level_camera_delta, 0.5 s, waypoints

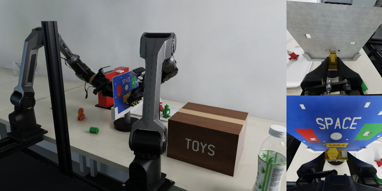R -41 349 1016, -65 68 35, 48 1 88, 62. L -116 346 1057, 81 38 -45, -48 0 -87, 25. Camera 491, 0 31 95, 100 0 0

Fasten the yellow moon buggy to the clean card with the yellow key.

R493495505500500500459 L503500500500499500475
